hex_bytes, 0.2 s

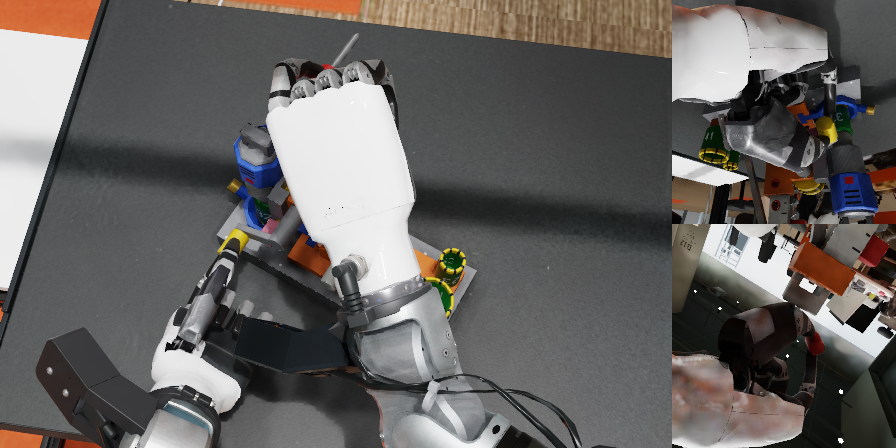R -8 508 338, 3 38 92, -54 -77 34, 13, tips 10 90 181, 0 118 180, -11 82 116, -28 85 117, -46 87 119. L -90 665 274, 32 -8 95, 28 -95 -17, 14, tips 6 -86 182, -4 -119 178, -16 -84 118, -33 -83 117, -51 -87 118. Camera 765, 0 91 41, 100 0 0

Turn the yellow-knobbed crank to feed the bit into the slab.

8037FA7FB8047FB805FFF8008008008008008008008008008008008008008008008398578107EC800869FFF800800800800800800800800800800800800800800800
